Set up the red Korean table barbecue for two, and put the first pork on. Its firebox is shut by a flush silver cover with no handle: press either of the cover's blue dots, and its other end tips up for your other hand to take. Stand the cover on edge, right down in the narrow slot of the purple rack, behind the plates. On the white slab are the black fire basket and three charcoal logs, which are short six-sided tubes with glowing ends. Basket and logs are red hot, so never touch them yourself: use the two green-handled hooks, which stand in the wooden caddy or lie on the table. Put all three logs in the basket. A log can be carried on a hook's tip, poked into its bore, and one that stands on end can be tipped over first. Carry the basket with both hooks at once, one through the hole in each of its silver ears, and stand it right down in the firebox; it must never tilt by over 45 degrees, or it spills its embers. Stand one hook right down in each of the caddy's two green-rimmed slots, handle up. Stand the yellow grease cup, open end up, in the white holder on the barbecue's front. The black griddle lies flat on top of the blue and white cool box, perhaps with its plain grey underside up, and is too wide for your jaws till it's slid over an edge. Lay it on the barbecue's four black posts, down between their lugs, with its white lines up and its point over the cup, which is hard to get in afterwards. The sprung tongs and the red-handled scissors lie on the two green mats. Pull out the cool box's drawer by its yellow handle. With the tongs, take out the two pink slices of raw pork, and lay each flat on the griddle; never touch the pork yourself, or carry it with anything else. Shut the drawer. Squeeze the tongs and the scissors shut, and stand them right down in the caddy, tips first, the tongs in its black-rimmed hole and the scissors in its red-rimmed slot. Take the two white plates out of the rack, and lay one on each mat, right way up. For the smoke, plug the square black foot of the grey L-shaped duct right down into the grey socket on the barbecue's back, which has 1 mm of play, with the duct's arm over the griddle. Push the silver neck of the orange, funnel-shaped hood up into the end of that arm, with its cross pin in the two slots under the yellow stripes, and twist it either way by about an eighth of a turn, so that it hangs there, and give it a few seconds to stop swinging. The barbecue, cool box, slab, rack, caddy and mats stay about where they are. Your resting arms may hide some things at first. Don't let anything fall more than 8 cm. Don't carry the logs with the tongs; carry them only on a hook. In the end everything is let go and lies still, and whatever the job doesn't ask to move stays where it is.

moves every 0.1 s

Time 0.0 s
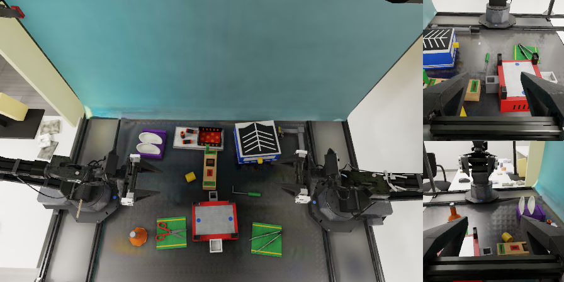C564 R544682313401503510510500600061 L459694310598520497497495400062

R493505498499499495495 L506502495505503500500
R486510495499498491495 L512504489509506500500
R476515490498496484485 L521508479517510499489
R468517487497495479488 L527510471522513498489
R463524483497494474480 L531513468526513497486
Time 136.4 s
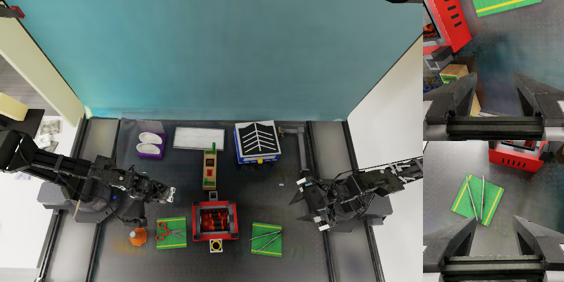C564 R564706289443580481469501595042 L457729304531595499407531522042

R499506500501500497500 L506512480508531503495
R498504500 L505512480508531503495
R499503500 L504511479508531503500
R499502499 L503512479508531503500
L502513479508531503500
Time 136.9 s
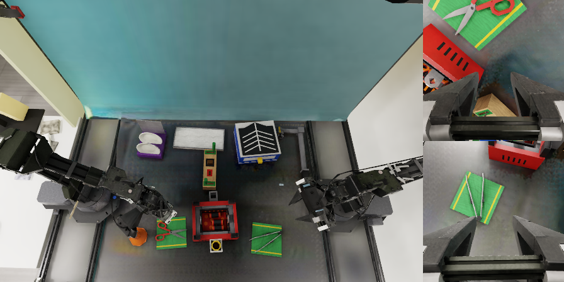C564 R564708289445582482470501595042 L459736296525597498429520567038

L502513479508532503500
L501514480507532503500
L500514479507532503500
L499514480506531503500
L498513479506532503500
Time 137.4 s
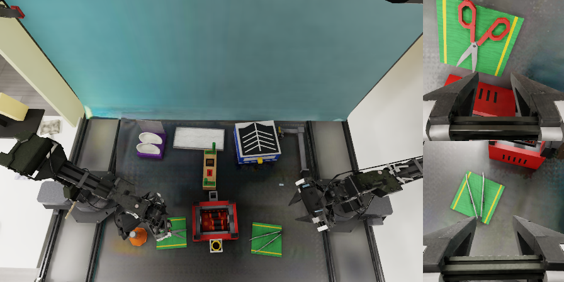C564 R564708289445582482469501595042 L458743287518598498470507595038

L497514481506531503500
L497514481506530503500
L497511485504524502500
L498507488503519501500
L499502494501510500500
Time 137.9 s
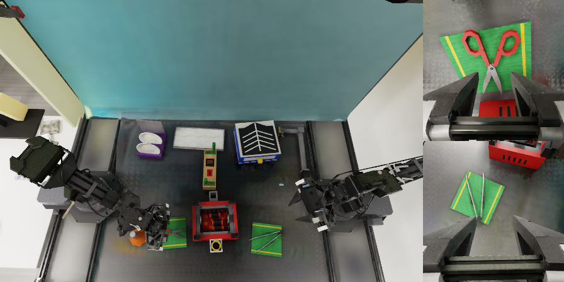C564 R564708289445582482469501595042 L457749280514599499508500600038

L499498497501504500500
L500497499
L500497500
L500497500
L499497500
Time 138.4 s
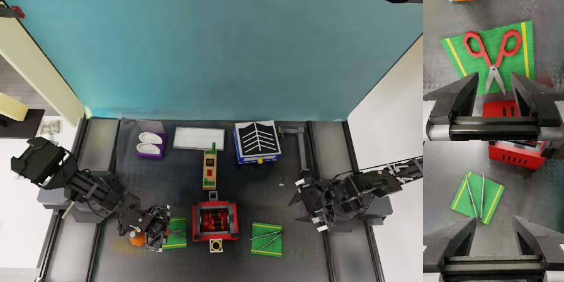C564 R564708289445582482469501595042 L457749280514599500510499599038

L499497500
L500497500
L500497499
L500498499
hold
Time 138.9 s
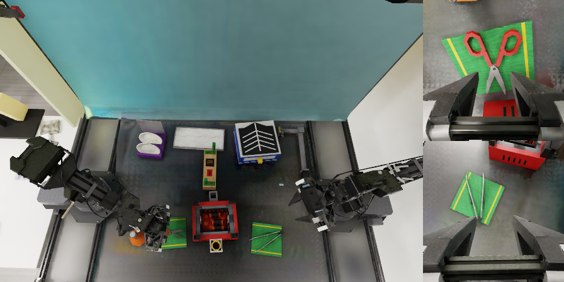C564 R563708289445582482469501595042 L457749280514599500511499599038

hold
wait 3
L501507500499499500500
L502514501
L501520501
L499522503
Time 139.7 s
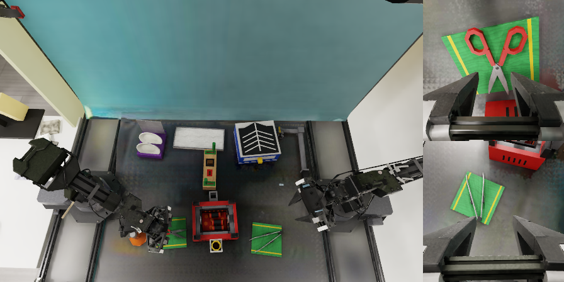C564 R563708289445582482469501595042 L459751279516599498511500599038

L497522504500499503500
L497520504
L496516505
L495511506
L496508506
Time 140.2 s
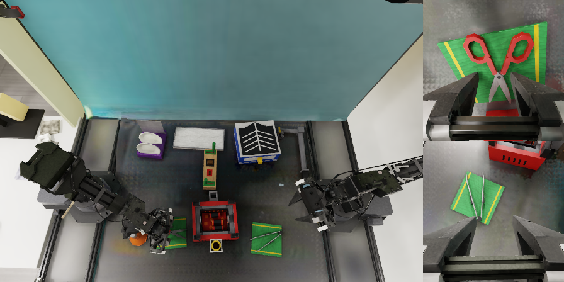C564 R563708289445582482469501595042 L459756278515599497511501599038

L495507506
L496506506
L496506506
L496505505501499501462
L497504503500499501462
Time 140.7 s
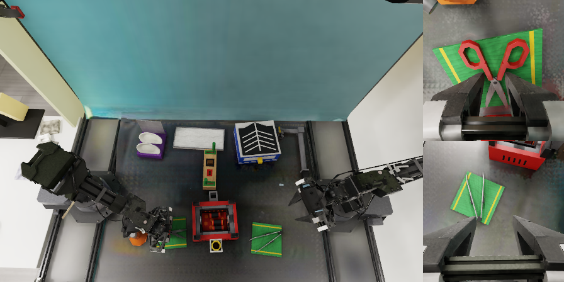C564 R563708289445582482469501595042 L458757279514599498510500599018

L499501501500500500477
L500500500500500500489
L499501501500500500489
L499501501500500501489
L503487499499500499490
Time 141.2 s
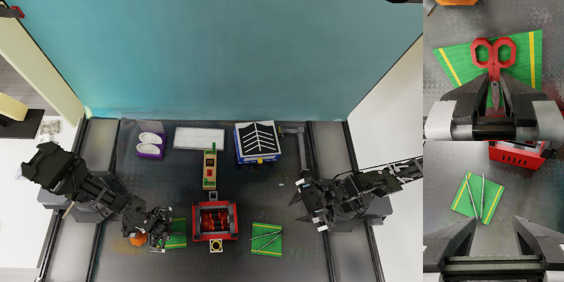C564 R563708289445582482469501595042 L458757279513599498510501600012

L506474497498500497490
L505474498499500497490
L503480498500500498490
L500488500501500500490
L502491499
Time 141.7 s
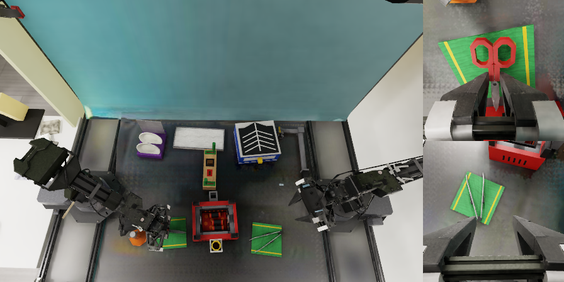C564 R563708289445582482469501595042 L457752280513599499510500600012

L504492498
L505493497
L504494497
L505494497
L505493496
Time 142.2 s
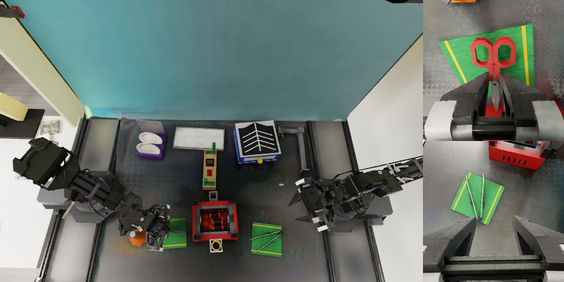C564 R563708289445582482469501595042 L457751280513599499509500600012

L504495497
L502497498
L501498499
hold
hold
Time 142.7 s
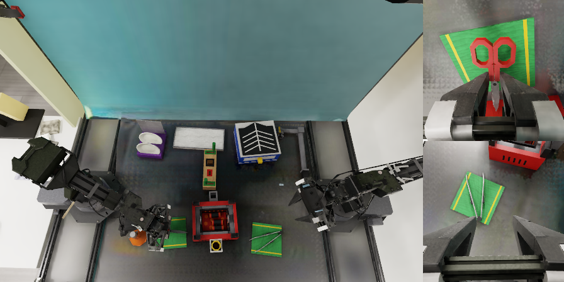C564 R563708289445582482469501595042 L458750280514599498509500600012

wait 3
L502491505501499500490
L505480510501497499490
L511466520501491495490
L516457530501485493490
L519457536499477490490
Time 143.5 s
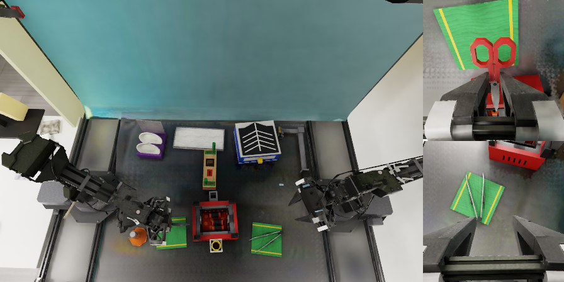C564 R563708289445582482469501595042 L462738286520598501497499600012

L520460537497472488490
L520469535495471487490
L519475533494471487490
L519479530492471486490
L518482529491471486490
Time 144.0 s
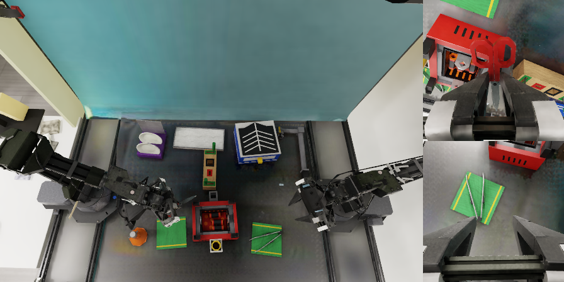C564 R563708289445582482469501595042 L470724299538592505455514588012

L517485528490471486490
L515489527489471486490
L514491527488472486490
L514492526487473486490
L513493526486474486490
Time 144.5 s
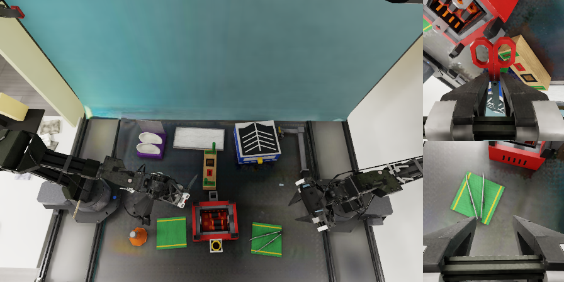C564 R563708289445582482469501595042 L476719308553584508431539561012

L513494525485475486490
L513494524484475485490
L513493524483476484490
L512495524482477485490
L512495523481478484490
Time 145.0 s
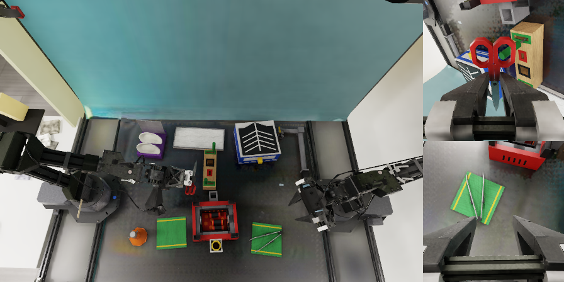C564 R563708289445582482469501595042 L483714318570571510428568515012

L511496522479478484490
L511496520479479484490
L510497520478481484490
L509498520478482484490
L509499520476482484490
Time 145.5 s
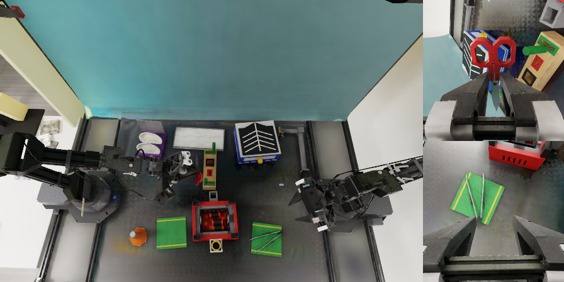C564 R563708289445582482469501595042 L488711325582555511449581470012

L508500520475482484490
L507501519474484484490
L507500519473485484490
L505501519474488485490
L505502516474489485490
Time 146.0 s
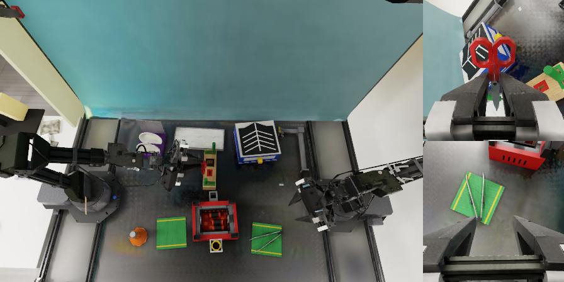C564 R563708289445582482469501595042 L491709331591540511477570433012

L504505515473491485490
L504505514472491485490
L503508513471493486490
L503510511470495486490
L504516509470497488490
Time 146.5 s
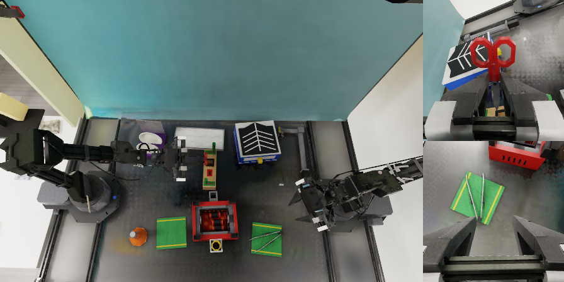C564 R563708289445582482469501595042 L494710335597522507500532405012

L505521507470499489490
L507530503476502493490
L509537500482505496490
L506536501490504498490
L504529503495502498490
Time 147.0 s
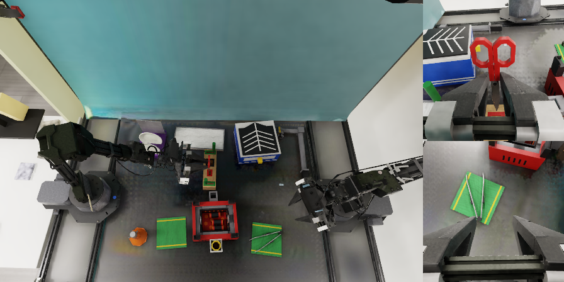C564 R563708289445582482469501595042 L497721335599516497497503400012

L501517504
L500508504
L500502505
L500501506
L499500505
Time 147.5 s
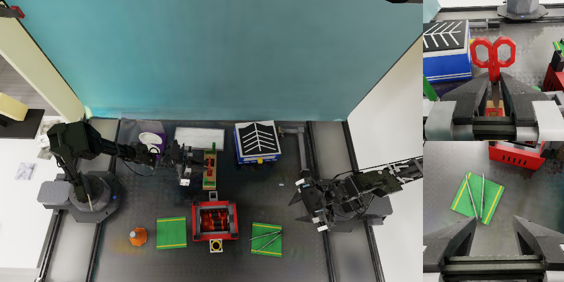C564 R563708289445582482469501595042 L497726334599516496496500400012

L499501505
L500500504
L500500502
hold
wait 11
L500503500
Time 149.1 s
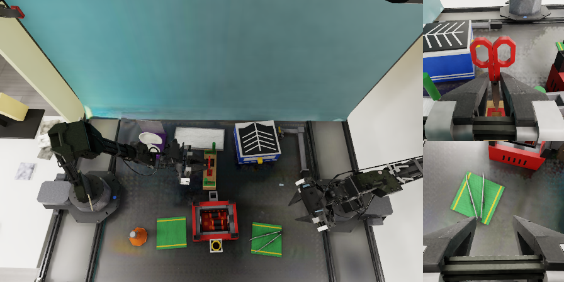C564 R563708289445582482469501595042 L497726335599515497497500400012

L499506500
L499507501
L499505500
L500502500
hold
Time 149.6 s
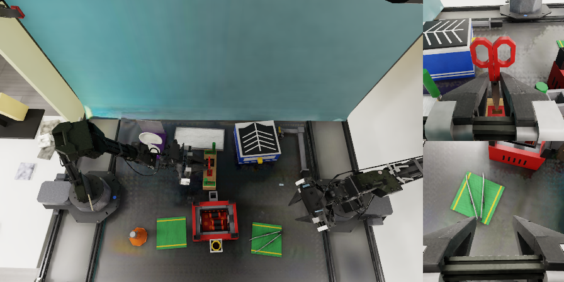C564 R563708289445582482469501595042 L497727336599515497497500400012

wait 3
L499504500
L500506500
L501508500
L501508499
L502507499
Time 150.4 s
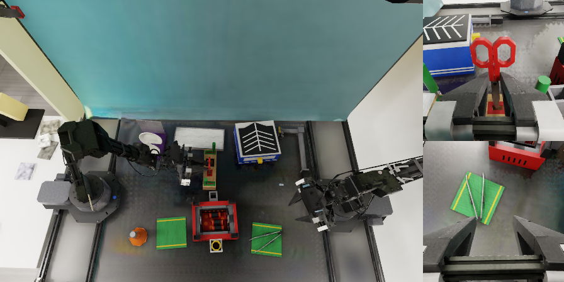C564 R563708289445582482469501595042 L497730336599515497497500400012

L502507498
L502507498
L501507498
L501507497
L501506497
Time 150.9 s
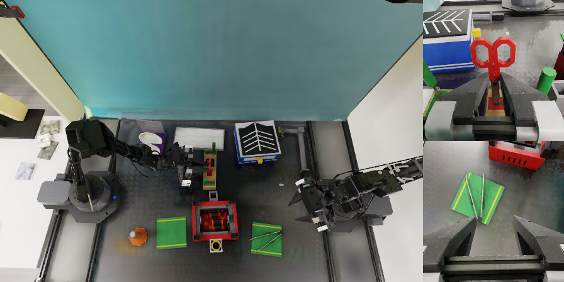C564 R563708289445582482469501595042 L498734336599515498498500400012

L501506497
L500506497
L500506497
L500507497
L501506498
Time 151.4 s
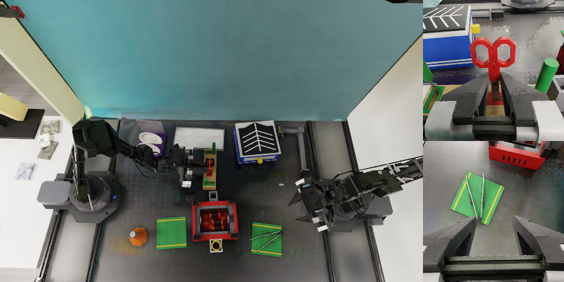C564 R563708289445582482469501595042 L498737336599515498497500400012

L500507498
L500507498
L500506498
L500503498
L500500498
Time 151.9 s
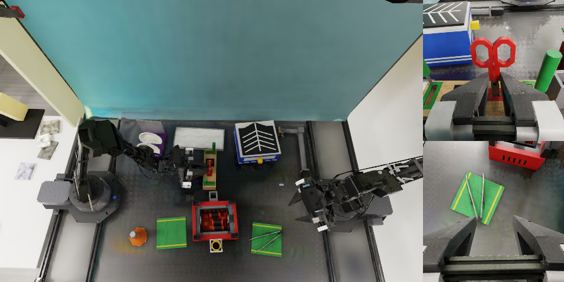C564 R563708289445582482469501595042 L498739336599515498497500400012

L500500497
hold
L500500497
L500501498
hold
hold
L500501498
L500501498
L500500498
hold
L501500498
hold
L500501498
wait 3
R494498506504498499500 L500501499500500500515
R488496511508495499500 L500500499500500500516
R477493522515491498500 L488498500500500500513
R470491529519488496500 L477494504
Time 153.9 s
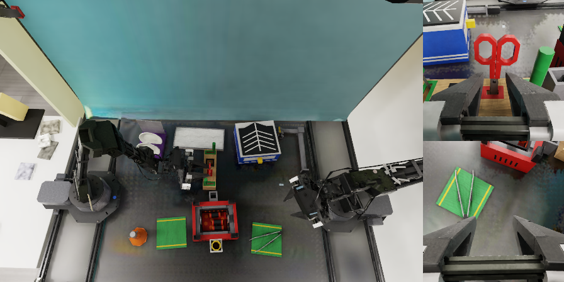C564 R560707292448584486462492592042 L497739335599515496496500400026

R463492540521485494500 L472479506
R461494547522483492500 L475465508
R461496556521482490505 L480462502497499498500
R463498559519480489505 L484466495493501497500
R469503564516480488500 L485472483485505497500
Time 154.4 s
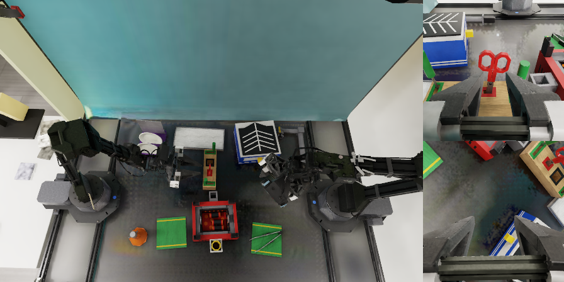C564 R543707316464593503431472566046 L488728332599514492493494400026

R473506566513480487500 L485477475478508496500
R480509568510480487500 L486478472473511496500
R484511568508481488500 L486477472471513496500
R491513569505481489500 L488477475471514498500
R495515569504481489500 L490477477472514500500
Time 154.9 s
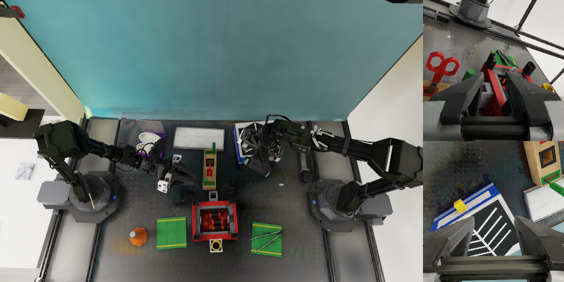C564 R535715346482598506408481535046 L482719318595504469475452416026

R502517568502482490500 L492478480473515502500
R506518567501482490500 L494479481474516504500
R512519566499482491500 L498480485475516506500
R516521564498482492500 L500482487476516508500
R519518558497484494500 L503485488477517511500
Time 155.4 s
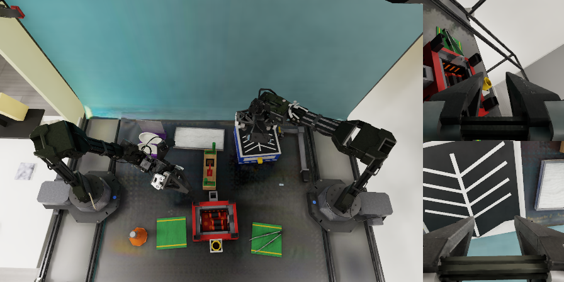C564 R539727375496600501400496505046 L480712308584498445467418453026

R521517551497486495500 L505486488478517513500
R517511538497489497500 L509489488480517516500
R513506528498492498500 L512490487481517517500
R507498515499496500500 L515492482483517518500
R502493505 L517493480485516519500
